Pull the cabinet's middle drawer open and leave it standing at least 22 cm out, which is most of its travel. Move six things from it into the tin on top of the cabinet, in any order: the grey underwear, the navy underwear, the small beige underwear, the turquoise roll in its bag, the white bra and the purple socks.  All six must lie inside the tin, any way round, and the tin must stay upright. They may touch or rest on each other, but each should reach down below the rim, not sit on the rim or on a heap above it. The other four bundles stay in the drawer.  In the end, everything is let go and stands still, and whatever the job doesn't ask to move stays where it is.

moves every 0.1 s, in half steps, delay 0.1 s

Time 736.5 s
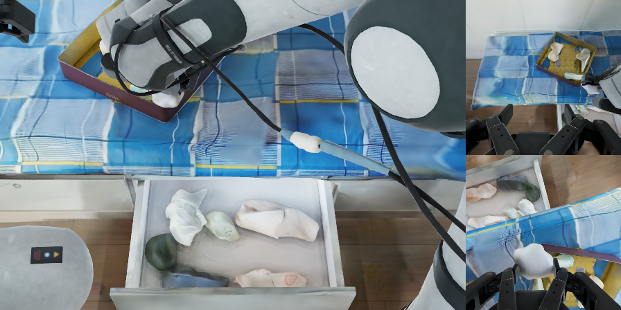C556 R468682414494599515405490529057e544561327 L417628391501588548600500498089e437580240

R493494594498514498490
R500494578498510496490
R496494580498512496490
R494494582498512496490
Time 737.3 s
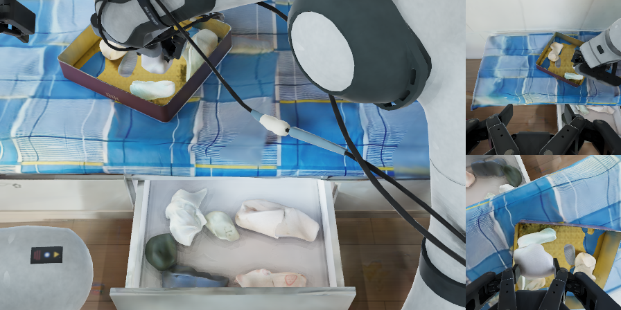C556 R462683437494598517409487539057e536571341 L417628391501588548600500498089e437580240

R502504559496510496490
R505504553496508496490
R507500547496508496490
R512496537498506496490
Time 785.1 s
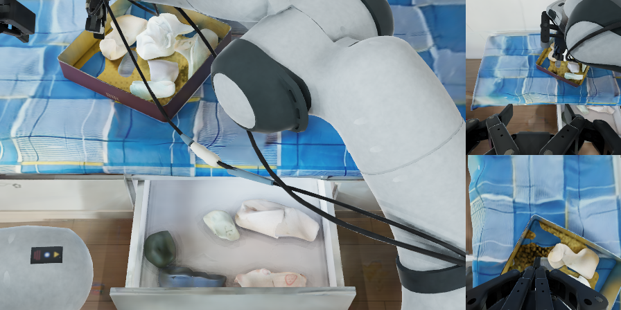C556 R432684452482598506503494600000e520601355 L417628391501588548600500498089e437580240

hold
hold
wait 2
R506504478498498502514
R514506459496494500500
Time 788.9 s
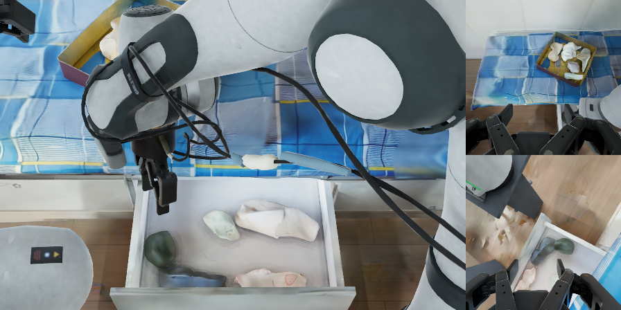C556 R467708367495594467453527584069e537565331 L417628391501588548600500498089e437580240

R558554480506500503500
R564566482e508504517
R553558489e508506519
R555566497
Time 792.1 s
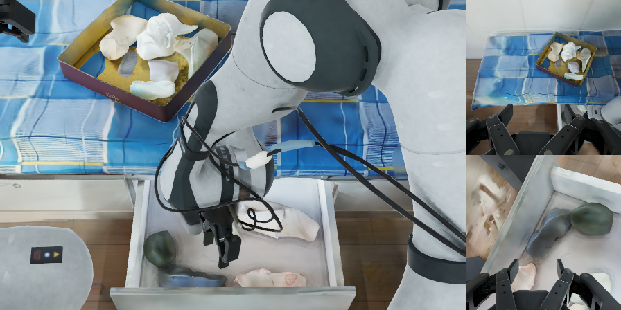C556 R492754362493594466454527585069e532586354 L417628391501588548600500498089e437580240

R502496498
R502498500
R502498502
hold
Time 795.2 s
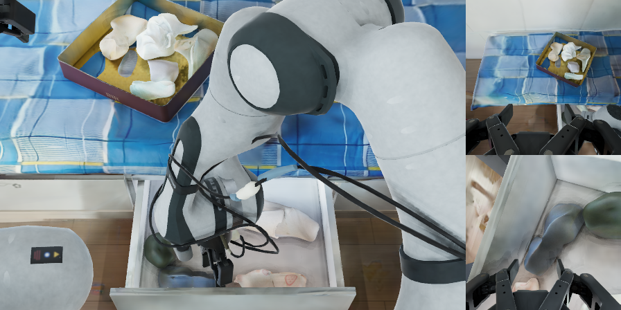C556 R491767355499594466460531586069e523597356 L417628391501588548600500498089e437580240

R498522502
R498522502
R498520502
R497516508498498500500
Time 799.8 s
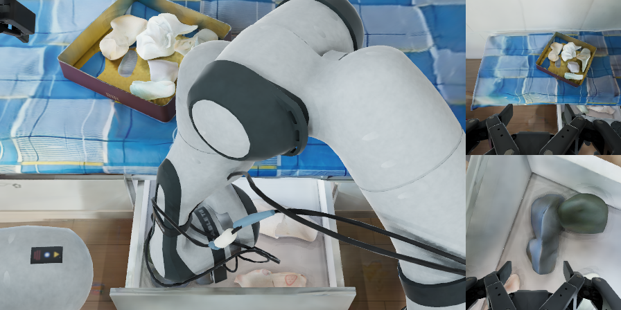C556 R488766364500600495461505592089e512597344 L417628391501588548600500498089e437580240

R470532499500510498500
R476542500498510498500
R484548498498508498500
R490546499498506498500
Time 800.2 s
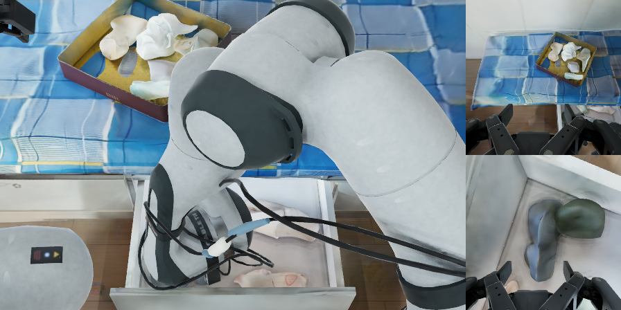C556 R485768364500600496463504593089e510598343 L417628391501588548600500498089e437580240

R494544501498506498500
R494540503
R492538503
R492534503
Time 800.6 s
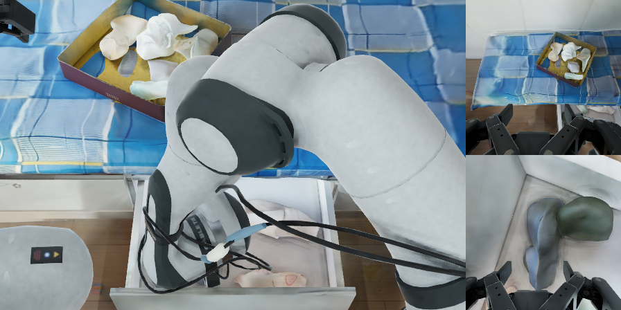C556 R485772363501600495463505593089e509602344 L417628391501588548600500498089e437580240

R492530503
R492528503
R494524503
R494522503
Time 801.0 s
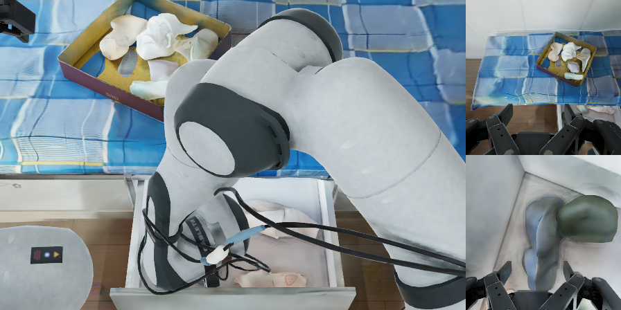C556 R485774363501600495463505593089e508603344 L417628391501588548600500498089e437580240

R494520503
R494518503
R494518503500506500460
R494516501500504500460
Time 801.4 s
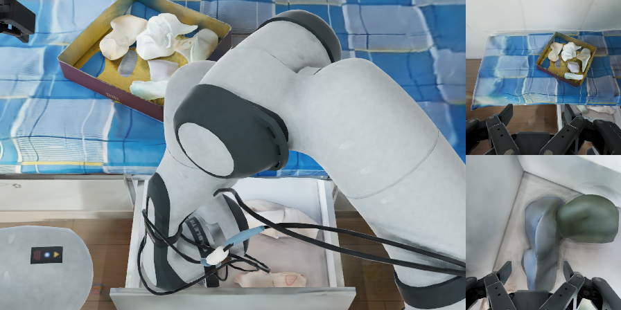C556 R484774363501600495464505593087e508604344 L417628391501588548600500498089e437580240

R496512502500502500460
R498508502500500500460
R498502500500500502460
R498500500500500502460
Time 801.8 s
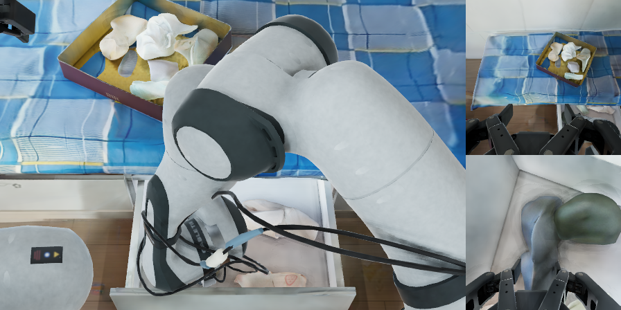C556 R484776364501600494465505594056e508606345 L417628391501588548600500498089e437580240

R500500500500500500460
R500500500500500500460
R500500500500500500460
hold
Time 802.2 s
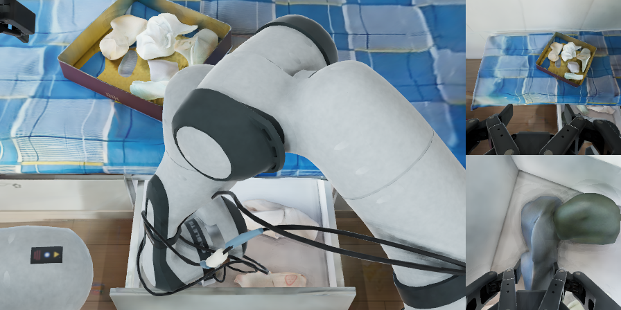C556 R484776364501600495466505594054e508606345 L417628391501588548600500498089e437580240

hold
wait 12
R503482494496498500490
R503464490492496499490
R506442484486496499490
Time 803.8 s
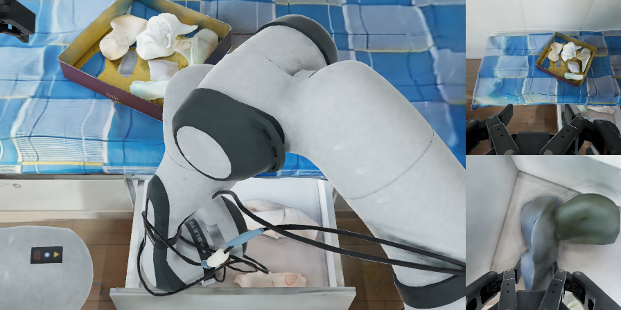C556 R484776364501600495465505594053e508605345 L417628391501588548600500498089e437580240

R508420479480494496490
R510396477478494496490
R512380477478492496490
R516362479482494498490
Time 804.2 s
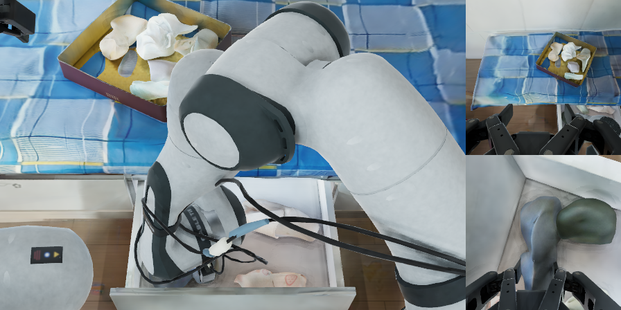C556 R483769363502599487464513593053e512598344 L417628391501588548600500498089e437580240

R520350480486496499490
R524344478488496501490
R526340476488496501490
R526334476488498501490
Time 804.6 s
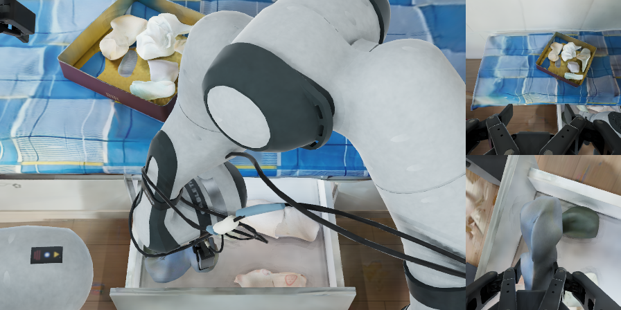C556 R484754362502598483464517592053e518586340 L417628391501588548600500498089e437580240

R524330478488498501490
R520324480488498503490
R516322479486500503490e620390425
R510322483486500503490e618404425
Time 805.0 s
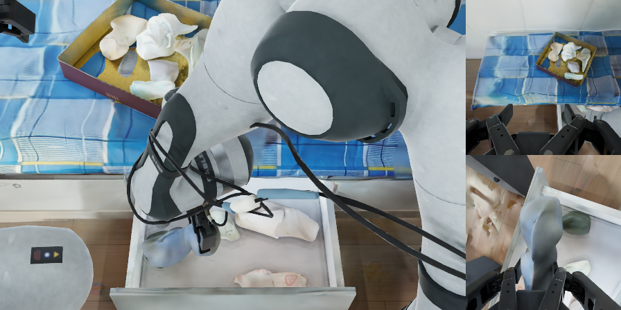C556 R485733363501597478463521590053e529571333 L417628391501588548600500498089e437580240

R507322491488502503490
R487332511492504501490
R467344527494504499490
R447360549496508498490
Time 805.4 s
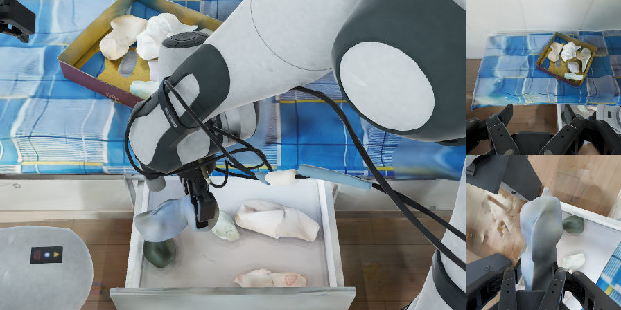C556 R483708366500596474464525590053e542561325 L417628391501588548600500498089e437580240

R435374566498510498490
R438406574500512498490
R446432577500512498490
R450452575500512496490
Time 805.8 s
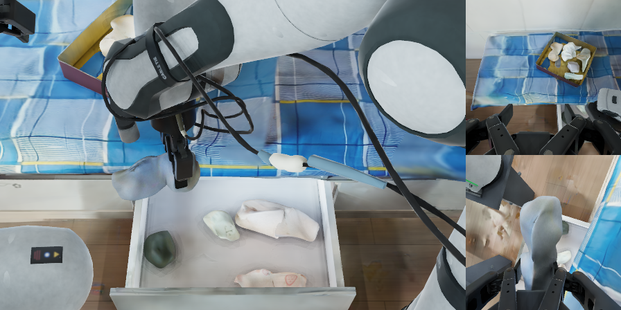C556 R475694376499597476469523592053e545559323 L417628391501588548600500498089e437580240

R465472551498508496490
R463480553498510496490
R460482558498512498490
R455480572500512498490
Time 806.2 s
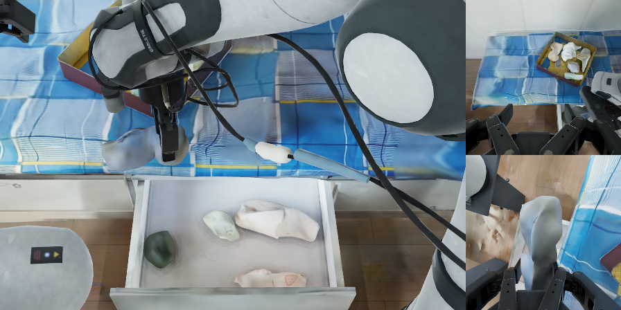C556 R470690386498598478475520595053e542562327 L417628391501588548600500498089e437580240

R462480555500510498490
R462484559500510498490
R460486562502512498490
R455486572502512498490
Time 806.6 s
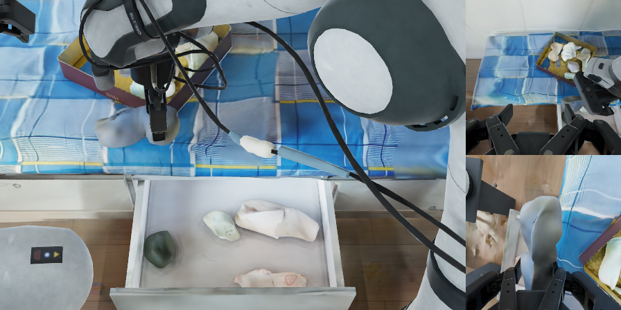C556 R466689397497598482481517597053e538565332 L417628391501588548600500498089e437580240

R462486555500510498490
R460488558500510498490
R459490564502512498490
R455490574504514498490
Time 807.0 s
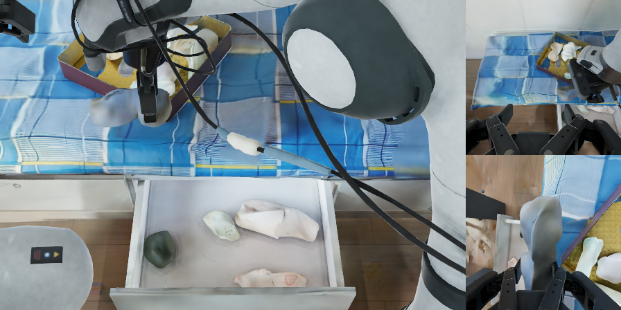C556 R461689408496599485488514598053e534569336 L417628391501588548600500498089e437580240

R462490555500510498490
R460492558500510498490
R457490564502512498490
R452490576504514498490
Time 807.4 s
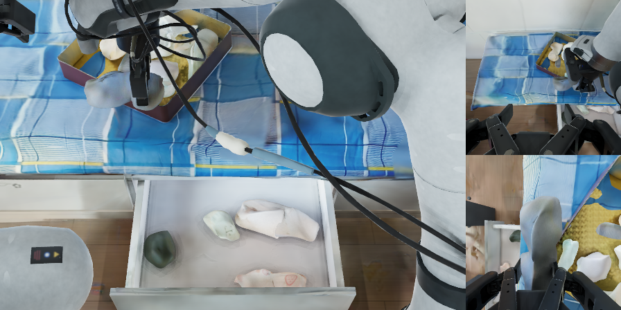C556 R457690419495599489495511599053e530575341 L417628391501588548600500498089e437580240

R460490556502510498490
R458490558502510498490e476552540
R456490564502512498490e476560542
R451490572502512500490
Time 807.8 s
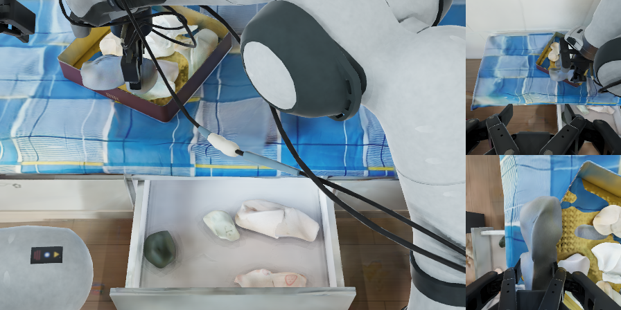C556 R453690430495600494502506600053e527581346 L417628391501588548600500498089e437580240

R456490556500510500490
R457494550500508500490
R459494544500508500490
R460494540500508500490
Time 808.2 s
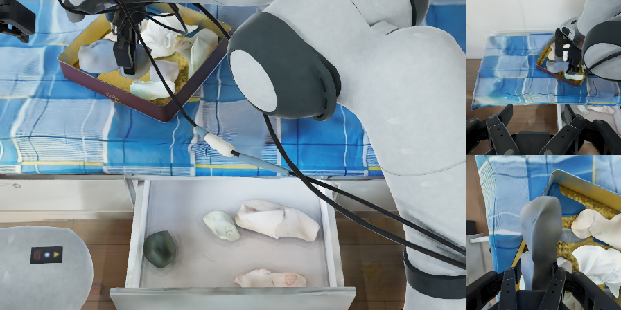C556 R449691440495600497508503600053e524589351 L417628391501588548600500498089e437580240

R462492534
R467492527500504500490
R472490521
R475492512500502500490
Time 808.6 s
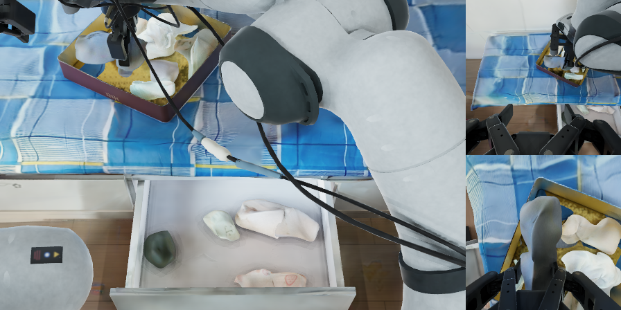C556 R446692446494600499512502599053e522596354 L417628391501588548600500498089e437580240

R479496506
R482498502
R482500500498500498490
R484498498
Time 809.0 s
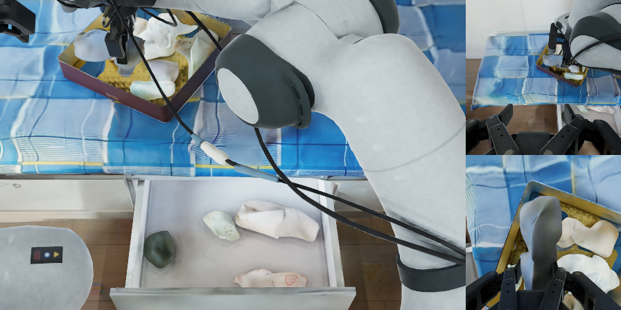C556 R445694449494600500513501599053e521600356 L417628391501588548600500498089e437580240

R484494494
R485488492
R487484489
R489482489
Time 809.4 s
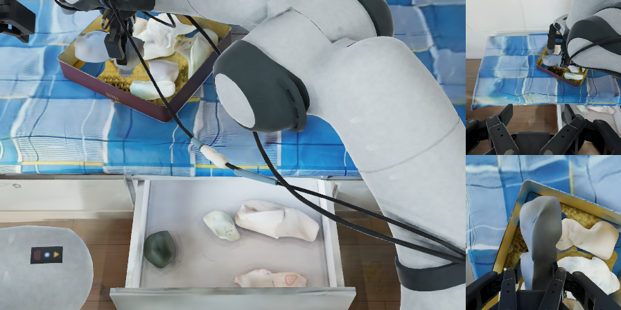C556 R444695450494600501514500599053e520603357 L417628391501588548600500498089e437580240

R489482487
R489484487
R489486487
R489492489
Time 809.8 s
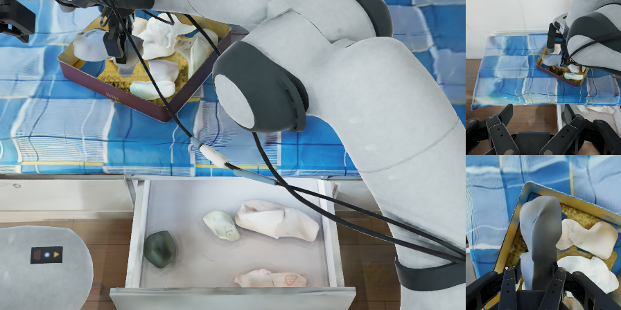C556 R444694450495600500514501599053e520603357 L417628391501588548600500498089e437580240

R493498491
R496500496
hold
hold
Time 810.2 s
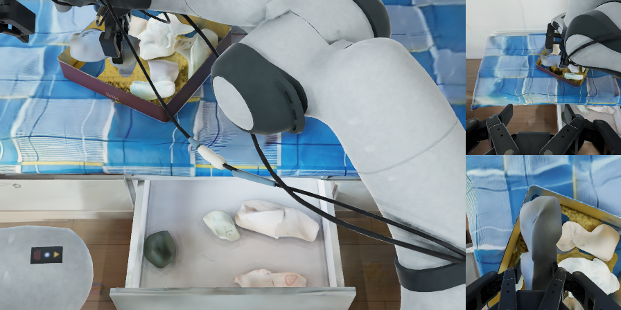C556 R443693449495600499513501599053e520603357 L417628391501588548600500498089e437580240

hold
hold
hold
hold
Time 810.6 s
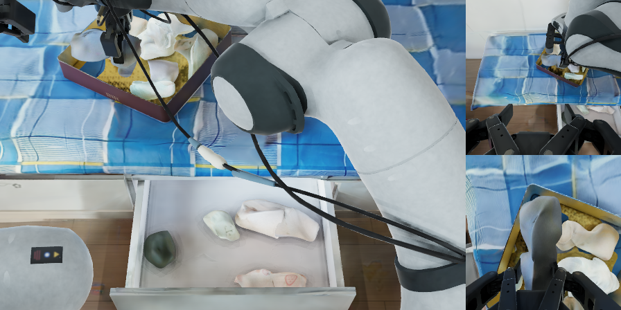C556 R443693449495600499513501599053e520603357 L417628391501588548600500498089e437580240

hold
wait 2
R502516498498504500490
R502532496
R502554496498506500490
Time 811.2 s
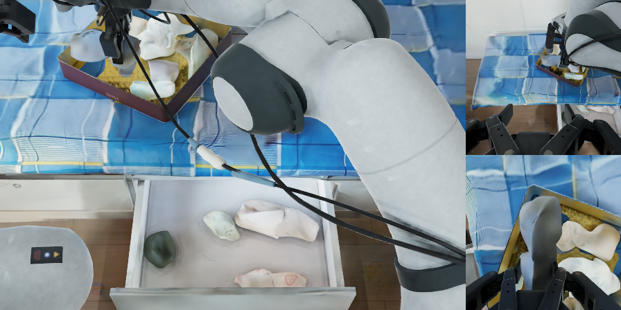C556 R443694449495600499514502599053e520604357 L417628391501588548600500498089e437580240

R502572498
R500574502
R497568506
R495556508
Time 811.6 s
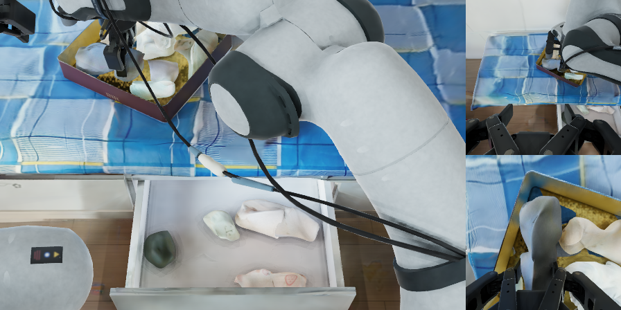C556 R444703447496600496515504599053e519607358 L417628391501588548600500498089e437580240

R495544508
R493530507
R493522507
R493514507
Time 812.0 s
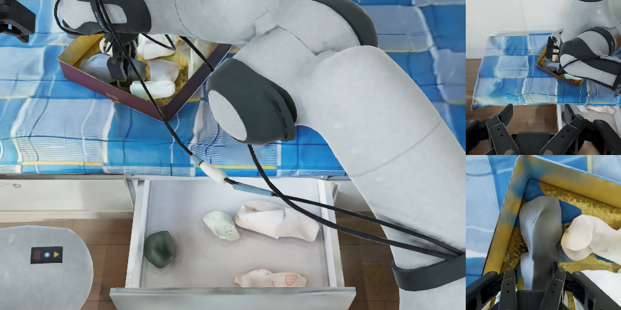C556 R444709447496600496516504599053e518610358 L417628391501588548600500498089e437580240

R493510507
R493508507
R493508507
R495504506504502502522
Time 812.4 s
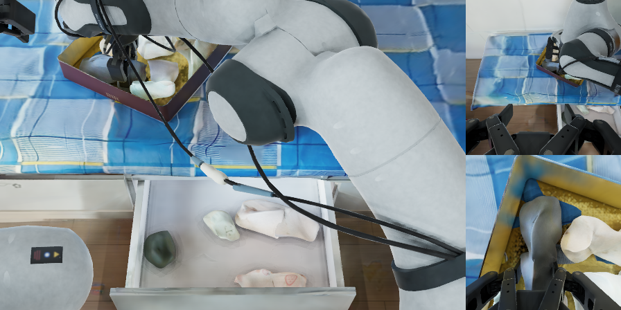C556 R444710448496600497516504599053e518611358 L417628391501588548600500498089e437580240

R498502502502500502522
R500500498500500500522
R502500496500500500516
R502480496500500500508
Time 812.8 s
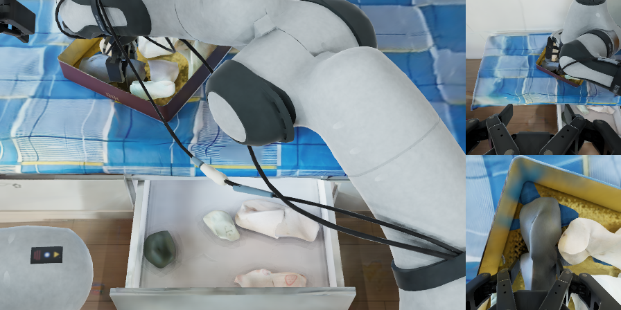C556 R443710449495600498516502599071e518611358 L417628391501588548600500498089e437580240

R504462496
R506428497
R509398495
R518374480
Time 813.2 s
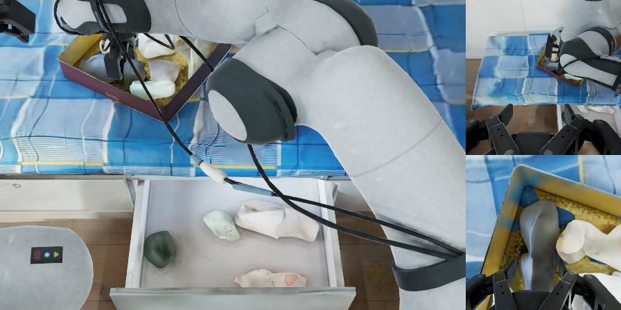C556 R442706450494600500516501599075e518609358 L417628391501588548600500498089e437580240

R528362463496500496500
R541362434494500495507
R551366409493500493507
R557378393493500491511
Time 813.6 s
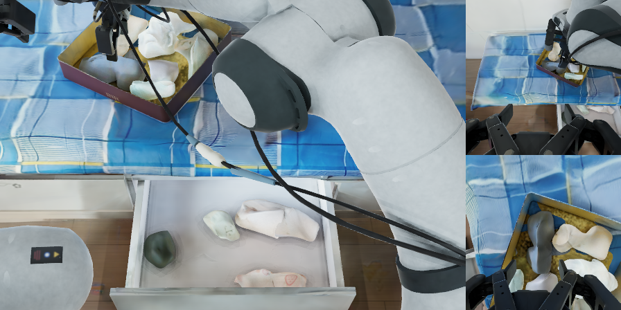C556 R441688449491600501516500599079e521599355 L417628391501588548600500498089e437580240

R562388383493500491505
R560412397495498491506
R559434411495498491500
R552462437497498492500
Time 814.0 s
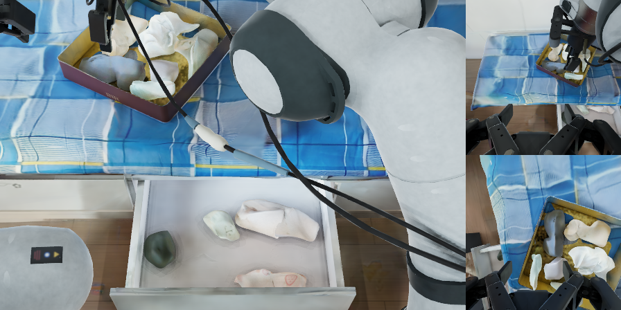C556 R445670436491600500517502599089e526583346 L417628391501588548600500498089e437580240

R547482456497498490500
R537494471499500490500
R530498479499500492500
R526496482499498492500
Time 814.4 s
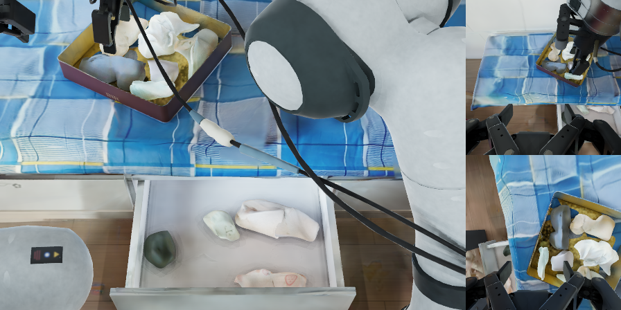C556 R447669433492600498517503599089e528578343 L417628391501588548600500498089e437580240

R523492486501498494500
R519490488
R513490489
R509494491
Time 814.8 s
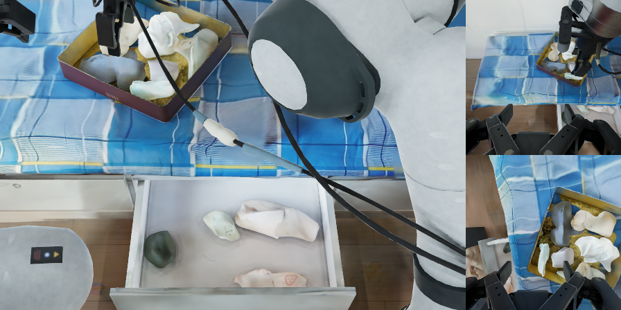C556 R449669432494600499516502599089e529577342 L417628391501588548600500498089e437580240

R505498494
hold
hold
R498504504
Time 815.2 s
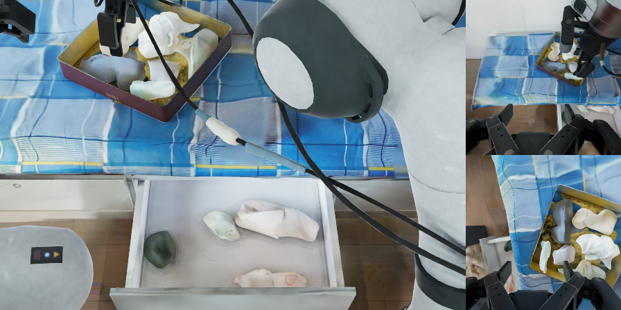C556 R451668430495600498516502599089e530575341 L417628391501588548600500498089e437580240

R498502504
R498502504
R498502504
R498502504
R498502504
R498502504
R496502504
R496502504
R496502504
R496500504
R496500504
R496500504
R498498504
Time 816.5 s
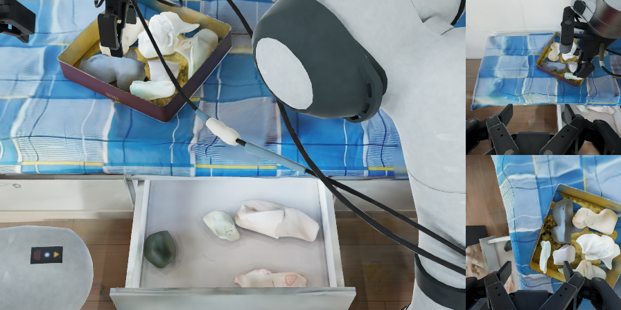C556 R451668430495600498516502599089e529576341 L417628391501588548600500498089e437580240

hold
hold
hold
hold
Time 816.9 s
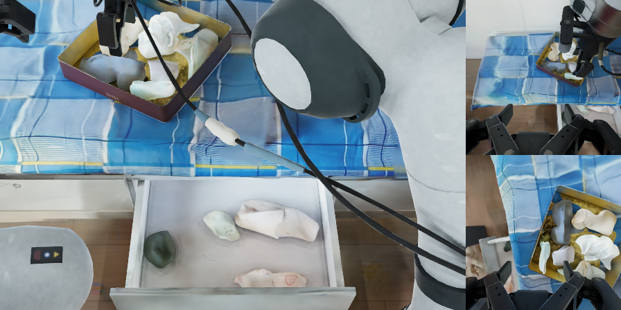C556 R450668431495600499516502599089e529576341 L417628391501588548600500498089e437580240

hold
hold
hold
hold
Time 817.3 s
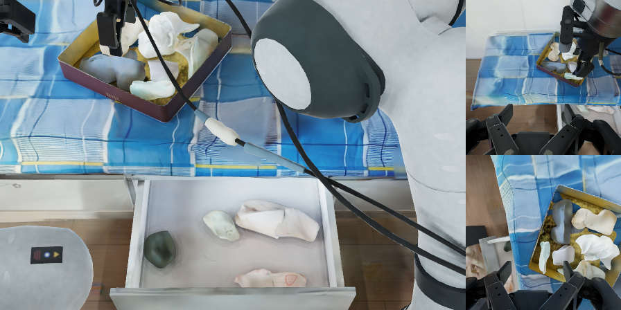C556 R450668431495600499516502599089e529576341 L417628391501588548600500498089e437580240

hold
hold
hold
hold
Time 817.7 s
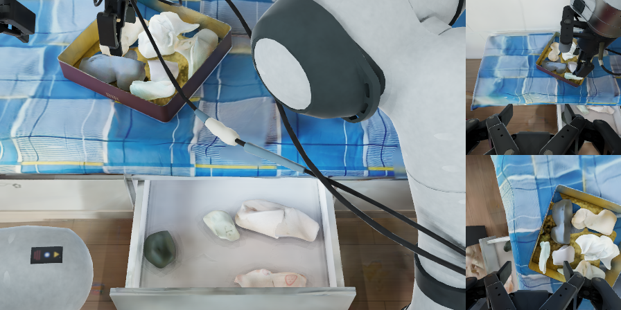C556 R450668431495600499516502599089e529576341 L417628391501588548600500498089e437580240

hold
hold
hold
hold
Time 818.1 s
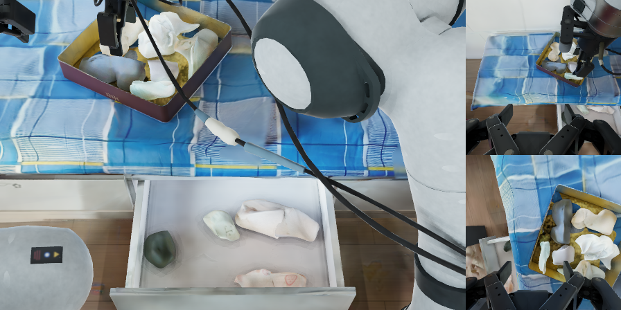C556 R450668431495600499516502599089e529576341 L417628391501588548600500498089e437580240

done
